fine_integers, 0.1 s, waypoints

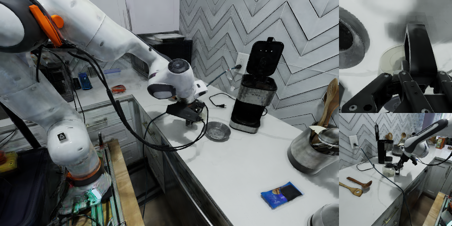R 526 15 74, 40 26 -88, -54 84 0, 29. Camera 152 -484 515, 36 73 -57, 89 -45 -2
52582,1540,7399,-7499,25525,1914,2876

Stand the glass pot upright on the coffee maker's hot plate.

52425,194,10905,-7499,25546,1912,44
